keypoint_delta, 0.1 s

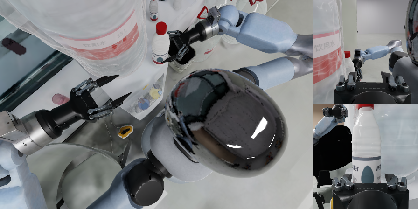R 7 575 307, -89 9 -44, -44 1 90, 77. L -90 394 121, 79 27 56, 58 0 -82, 57. Camera 1467, 0 98 18, 100 0 0

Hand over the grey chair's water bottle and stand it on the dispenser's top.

R516498506503498496499498504 L500500500502500497497501504
